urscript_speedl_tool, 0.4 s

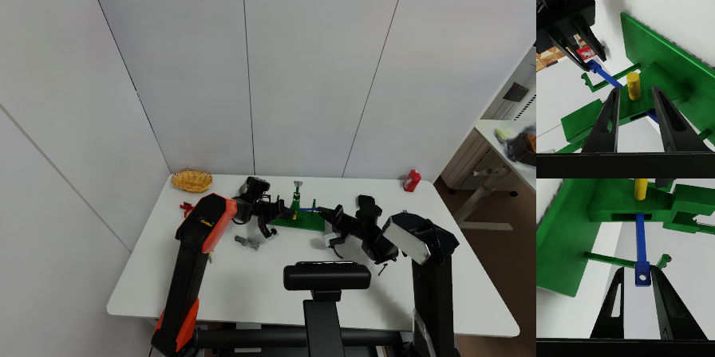R 189 695 521, -75 18 64, -20 -98 4, 23. L 78 704 514, 88 46 12, -48 86 19, 31. Camera 773, 0 71 70, 100 1 0

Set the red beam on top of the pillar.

speedl(in_tool([0.005, -0.016, 0.003, 0.00, 0.00, 0.00]), a=5) # right
rq_move(186) # right
speedl(in_tool([-0.023, 0.061, -0.156, -0.18, -0.38, -1.01]), a=5) # left
rq_move(181) # left
